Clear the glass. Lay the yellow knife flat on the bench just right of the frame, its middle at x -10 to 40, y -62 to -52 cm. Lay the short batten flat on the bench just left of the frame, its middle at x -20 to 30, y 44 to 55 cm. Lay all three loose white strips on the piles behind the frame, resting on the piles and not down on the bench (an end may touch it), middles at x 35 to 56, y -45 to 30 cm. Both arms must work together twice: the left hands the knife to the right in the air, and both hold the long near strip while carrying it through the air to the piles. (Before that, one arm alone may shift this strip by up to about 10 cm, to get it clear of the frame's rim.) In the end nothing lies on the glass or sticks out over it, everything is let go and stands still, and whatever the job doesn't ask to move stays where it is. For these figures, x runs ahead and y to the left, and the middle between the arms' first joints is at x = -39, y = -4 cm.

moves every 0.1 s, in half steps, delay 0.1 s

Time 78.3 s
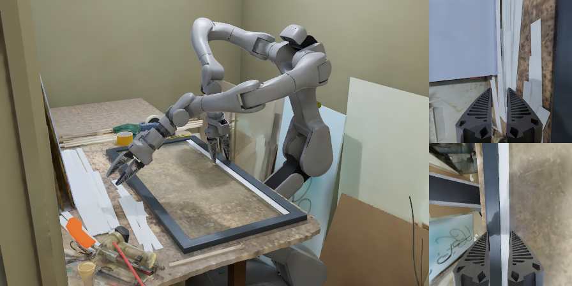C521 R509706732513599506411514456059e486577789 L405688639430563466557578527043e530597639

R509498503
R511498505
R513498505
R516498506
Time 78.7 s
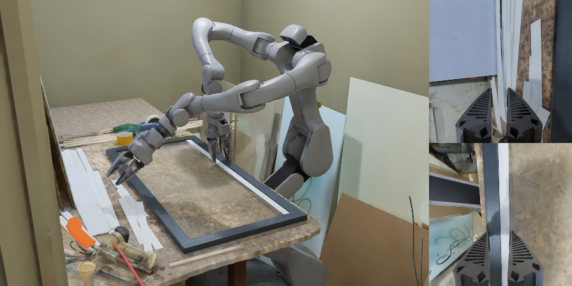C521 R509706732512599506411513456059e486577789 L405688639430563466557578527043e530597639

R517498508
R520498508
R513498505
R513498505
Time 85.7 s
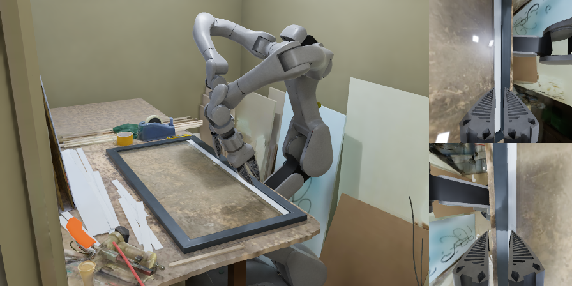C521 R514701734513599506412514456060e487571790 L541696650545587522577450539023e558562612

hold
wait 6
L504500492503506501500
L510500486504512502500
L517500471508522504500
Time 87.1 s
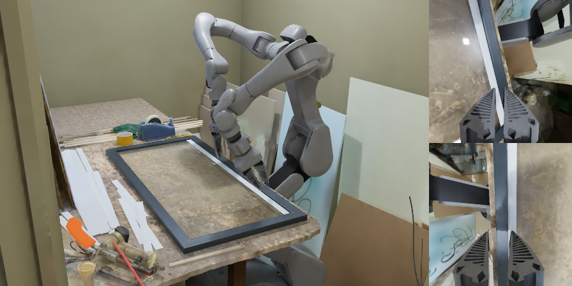C521 R514701734513599506412514456060e487571790 L549697639547587517587451507024e565560609

L522496454513538508506
L526498456515538507507
L524500454515538507500e527490494
L524500454513538508505e525490495
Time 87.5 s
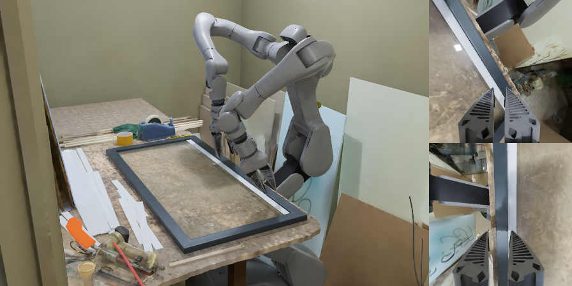C521 R514701734513599506412514456060e487571790 L556697631548587514587455482031e571559607

L519498450512538511500
L520498452514538510505
L523498453515538507500
L523500453513538508505
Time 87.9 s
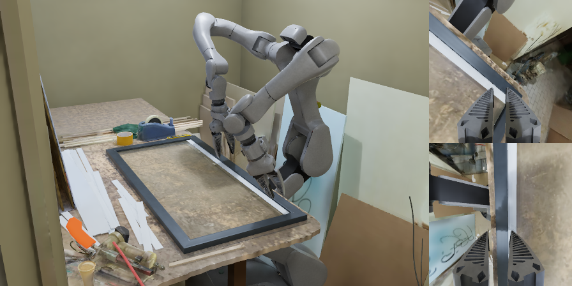C521 R514701734513599506412514456060e487571790 L561697622546588509581463454036e577559605

L527500450513538508500
L521504456512536507500e517502496
L514508464511532505500e503504498
L511506470507524503500
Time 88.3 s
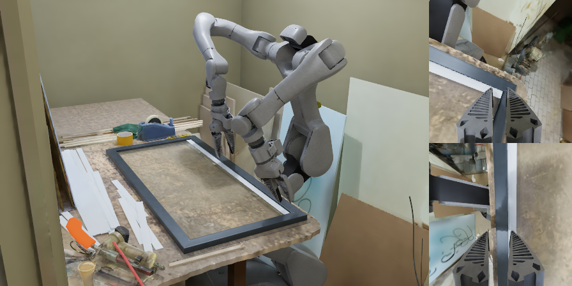C521 R514701734513599506412514456060e487571790 L566698613544590505566472431038e581560603

L510508476506518501500
L508512480506516501500
L508512483506516501500
L507510485503512501500
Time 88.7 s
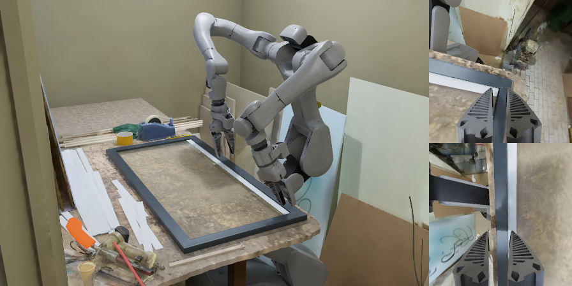C521 R514701734513599506412514456060e487571790 L568700610544590504558475423038e581562603

L505508487503510501500
L504506488500508500500
L505506489500508500500
L504506488503508501500
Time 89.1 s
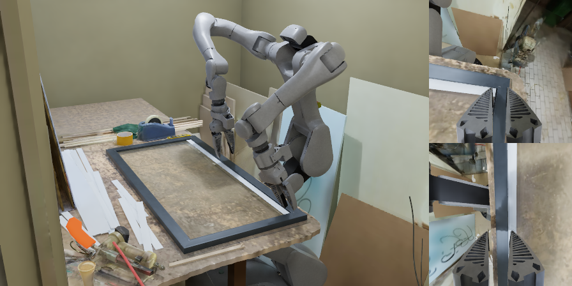C521 R514701734513599506412514456060e487571790 L568701608544590503554476419038e581563603

L505506489503510501500
L503504491
L499502496
hold
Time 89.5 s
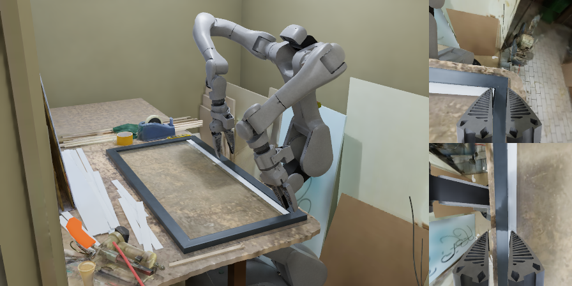C521 R514701734513599506412514456060e487571790 L569702607544590502551477417038e581563602

L499502496
L499502496
L499500496
hold
hold
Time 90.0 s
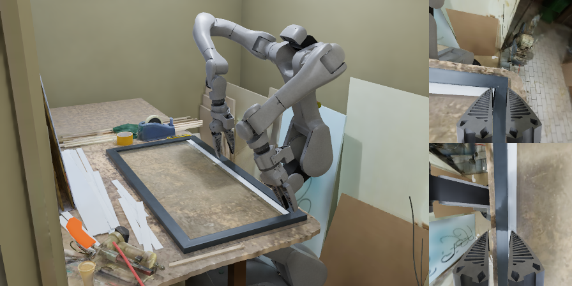C521 R514701734513599506412514456060e487571790 L569702607544590502551477417038e580563603

L499502496496502498500
L499502496492504496500
L504506495488504493500
L502508496488506493500
L503508498492504496500
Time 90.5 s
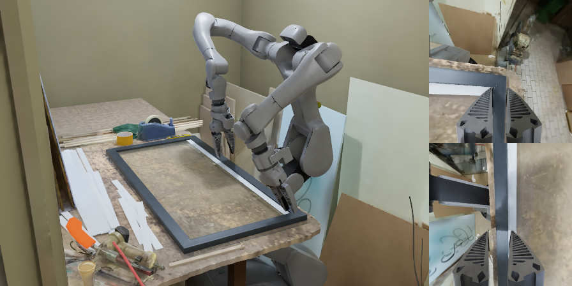C521 R514701734513599506412514456060e487571790 L569703605546589494547470417038e578563603

L504508499
L505506497
L504504495
L502504496
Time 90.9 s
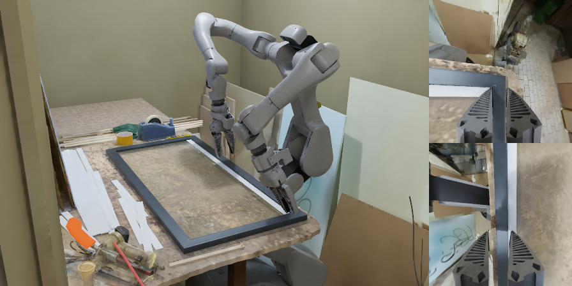C521 R514701734513599506412514456060e487571790 L569704605547588493546468417038e576563604

L502504496
L503504498
L503504498
L503506498
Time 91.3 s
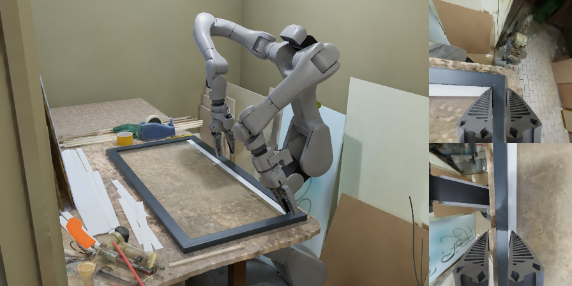C521 R514701734513599506412514456060e487571790 L569704604547588493546469417038e576564604

L503508498
L503510498
L503506498
L500500500
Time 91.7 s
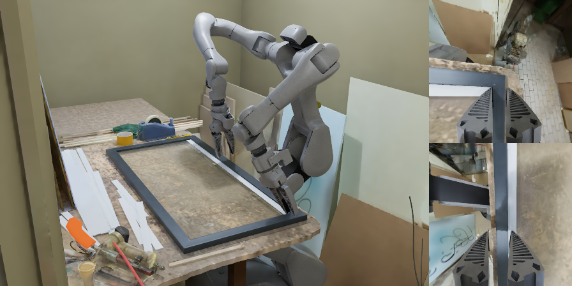C521 R514701734513599506412514456060e487571790 L569704604547588493546469417038e575564604

L500500500
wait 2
L498500501
L494500502
L495500503
L496502505
L499502506
L501502504
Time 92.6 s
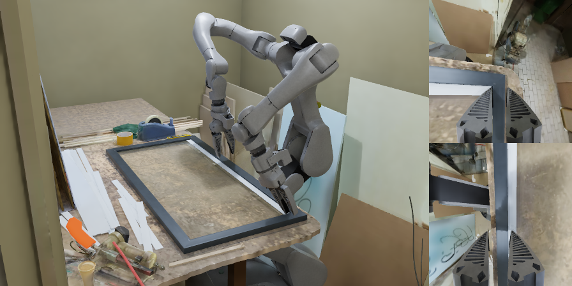C521 R514701734513599506412514456060e487571790 L569704604547588492546468417038e575564604

L499502503
L501504502
L500502500
L501502497
hold
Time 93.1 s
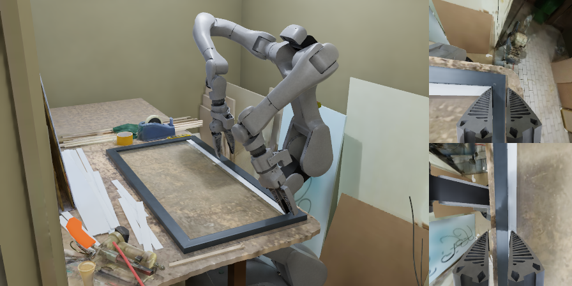C521 R514701734513599506412514456060e487571790 L569704604547588493546468417039e575564604

hold
L502502499
hold
hold
L502502499
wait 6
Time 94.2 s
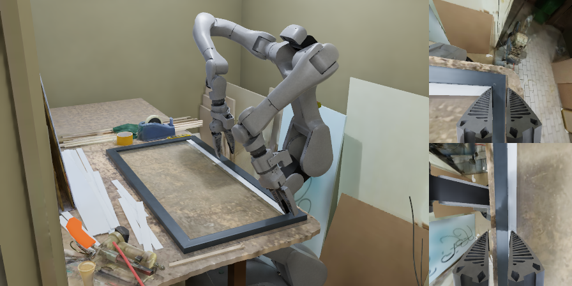C521 R514701734513599506412514456060e487571790 L569705604547588493546468417039e575564604

hold
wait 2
L501502497
L501504497
L502504496
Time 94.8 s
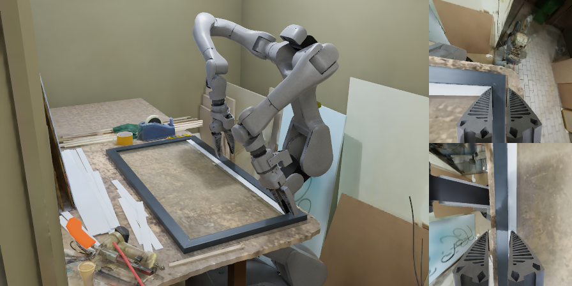C521 R514701734513599506412514456060e487571790 L569705604547588493546469417039e575564604

L502504496
L499504496
L499504496
L497504495
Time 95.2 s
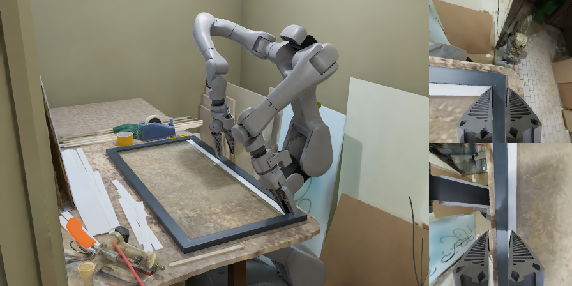C521 R514701734513599506412514456060e487571790 L569705604547588493546469417039e574564604

L497504495
L494506495
L492506496
L500500500500500500500
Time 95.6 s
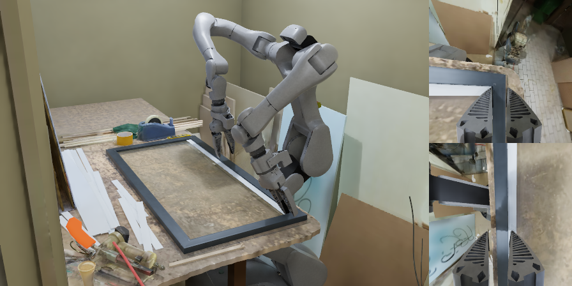C521 R514701734513599506412514456060e487571790 L569705604548588493545469416038e574565604

hold
L500498500
hold
hold
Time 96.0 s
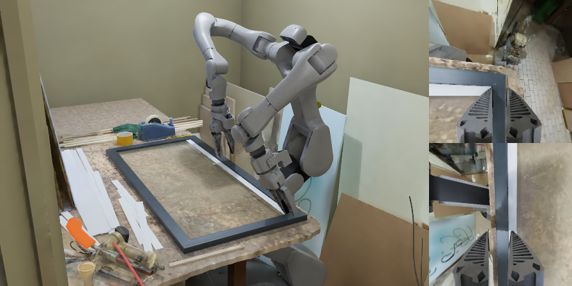C521 R514701734513599506412514456060e487571790 L569705604548588493545469416038e574564604

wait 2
L498500501
hold
L498500504
L498500504
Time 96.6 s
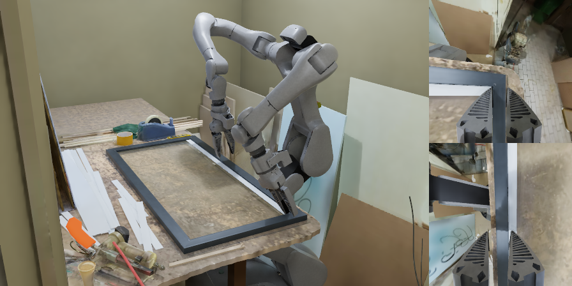C521 R514701734513599506412514456060e487571790 L569705604548588493545469417038e574564604

L496500505
L495502506
L496502508
L494502509
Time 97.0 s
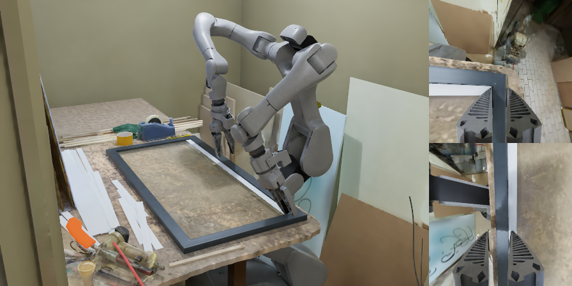C521 R514701734513599506412514456060e487571790 L568705604548588492545468416038e573564604

L491502508
L490502507
L490502507
L489502505
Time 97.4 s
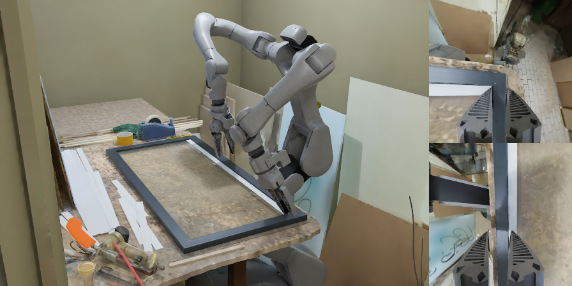C521 R514701734513599506412514456060e487571790 L568705604548587492544468416038e572565605

L486502505
L485502503
L489502505
L490502507
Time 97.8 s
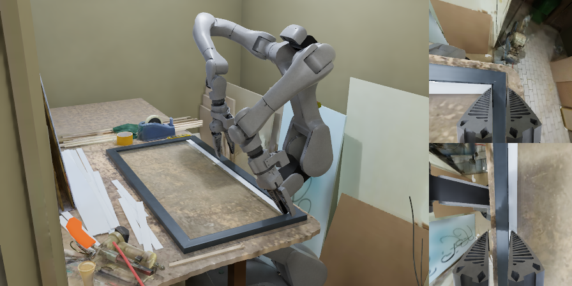C521 R514701734513599506412514456060e487571790 L567705604548587492544468416038e571565605

L493502507
L493502507
L493502507
L493502507
L493502507
L493502507
L493502507
L493502507
L493502507
L495502506
L496498505
L498496504
L498490504
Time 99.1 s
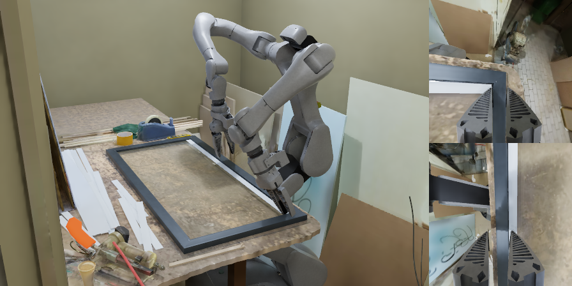C521 R514701734513599506412514456060e487571790 L566705604548588492545468417038e571564605

L499486503
L504484499504500499512
L509486499507502500512
L514492493513500501525
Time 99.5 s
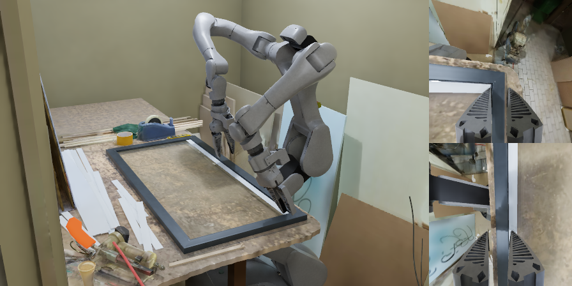C521 R514701734513599506412514456060e487571790 L568702603547588495545471415053e574564604

L515496487514500503520
L512498489508500502511
L510500493508502502520
L510500490508502502519
